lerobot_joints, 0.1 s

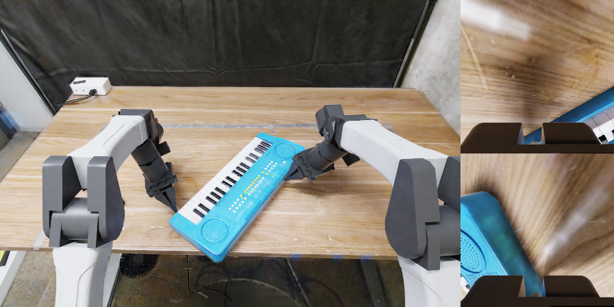R joints 5 132 109 -50 -15 69, 491 -126 42, 27 28 -92, -83 -42 -37, 0. L joints -1 142 124 -83 18 -19, 396 178 32, -18 -31 -93, 37 -90 23, 0. Camera 29 25 621, 69 2 -72, 1 -100 -1
{"right_j1.pos": 4.9, "right_j2.pos": 132.4, "right_j3.pos": 109.3, "right_j4.pos": -49.7, "right_j5.pos": -14.7, "right_j6.pos": 68.6, "right_grip.pos": 0, "left_j1.pos": -1.0, "left_j2.pos": 142.4, "left_j3.pos": 124.4, "left_j4.pos": -82.6, "left_j5.pos": 18.3, "left_j6.pos": -19.2, "left_grip.pos": 0}

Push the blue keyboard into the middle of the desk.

{"right_j1.pos": 5.0, "right_j2.pos": 134.3, "right_j3.pos": 112.1, "right_j4.pos": -50.3, "right_j5.pos": -15.2, "right_j6.pos": 68.7, "right_grip.pos": 0, "left_j1.pos": -1.8, "left_j2.pos": 141.2, "left_j3.pos": 121.6, "left_j4.pos": -82.0, "left_j5.pos": 19.0, "left_j6.pos": -20.3, "left_grip.pos": 0}
